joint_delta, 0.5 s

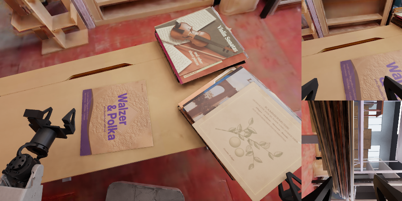R joints 43 -38 -16 82 74 38 -50, 312 -522 67, 88 47 0, 0 0 100, 55. L joints -31 4 3 -126 4 26 1, 443 250 173, 93 0 -36, 0 -100 -1, 89. Camera 280 -152 725, 37 14 -92, 11 -99 -10

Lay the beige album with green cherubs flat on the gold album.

R498503501499503498498445 L500500500500500500500499
